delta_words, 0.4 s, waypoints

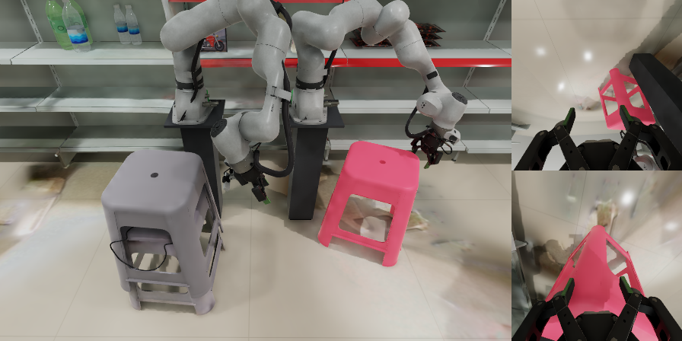R 769 913 1153, -14 99 4, 35 9 -93, 86. L 42 819 839, 47 88 2, -3 0 100, 86. Camera 1349, 0 64 77, 100 0 0

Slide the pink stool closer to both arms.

R left 18 down 6 near 106 tipnear 2 cw 12 tipleft 4 L right 6 down 8 near 2 tipright 1
